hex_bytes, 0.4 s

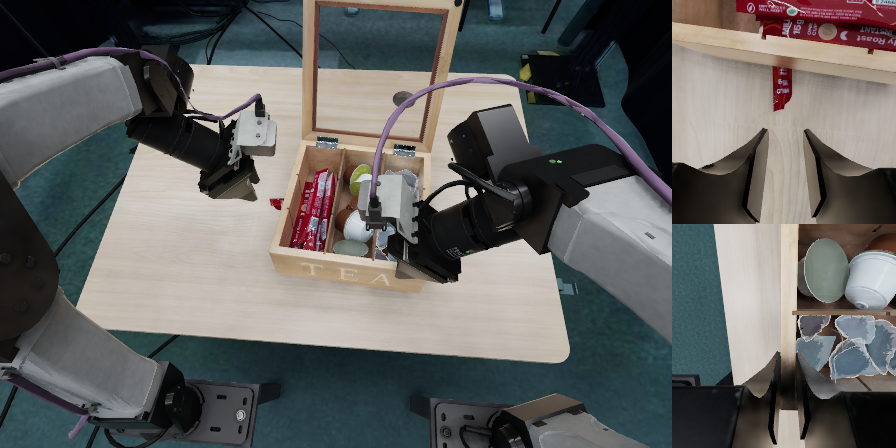R 79 460 139, -65 76 -1, 14 14 98, 12. L -153 486 291, 65 76 0, 2 -1 -100, 31. Camera 560, -3 91 41, 100 3 0

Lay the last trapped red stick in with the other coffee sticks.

800800800800800800FFF7F57F880780F7F5803A65
